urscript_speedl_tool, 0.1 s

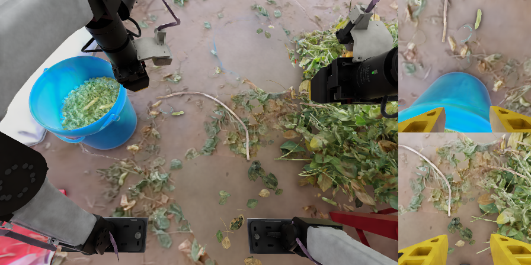R 249 305 200, -1 93 36, 100 1 3, 37. L -156 396 302, 2 99 12, 38 10 -92, 37. Camera 648, 0 93 35, 100 0 0

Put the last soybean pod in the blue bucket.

speedl(in_tool([0.000, 0.000, 0.000, 0.00, 0.00, 0.00]), a=5) # right
rq_move(153) # right
speedl(in_tool([0.103, 0.034, 0.096, -0.03, 0.02, 0.30]), a=5) # left
rq_move(153) # left
